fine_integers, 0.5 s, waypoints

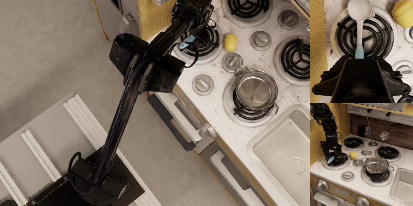R 360 152 53, -2 1 -100, 10 -100 -1, 41. Camera 65 -82 923, 14 18 -97, 79 -62 0
35966,15221,5263,-31313,-1508,334,4101

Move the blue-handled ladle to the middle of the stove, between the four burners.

35875,15284,2938,-31319,-1556,307,3527
